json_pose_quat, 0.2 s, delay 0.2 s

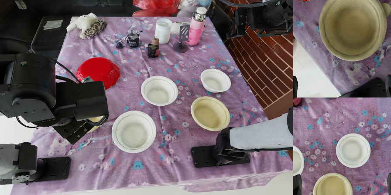R 277 -350 308, 49 2 -87, 2 -100 -1, 98. L 111 174 165, 41 22 -89, -63 -63 -45, 98. Camera -101 -13 561, 55 -8 -83, -8 -100 5
{"right": {"position": [0.277, -0.350, 0.308], "rotation": [0.005, -0.968, -0.010, -0.252], "gripper": 0.098}, "left": {"position": [0.111, 0.174, 0.165], "rotation": [0.185, -0.891, 0.386, -0.149], "gripper": 0.098}}

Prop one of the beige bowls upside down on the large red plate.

{"left": {"position": [0.086, 0.170, 0.139], "rotation": [0.273, -0.803, 0.476, -0.234]}}
